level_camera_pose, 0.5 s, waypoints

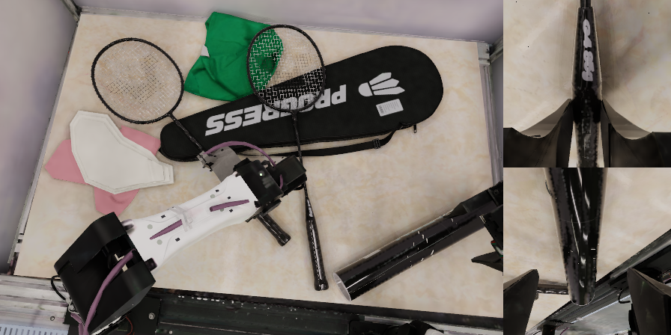R 426 643 30, -3 100 -2, 44 0 -90, 86. L 0 745 111, -20 95 24, 73 -2 69, 25. Camera 771, 0 97 25, 100 0 0
R606661257497600498544500410086 L500686278480595524573498569025

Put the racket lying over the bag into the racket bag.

R592661266498600499564501423076 L495678277479594526576499565000
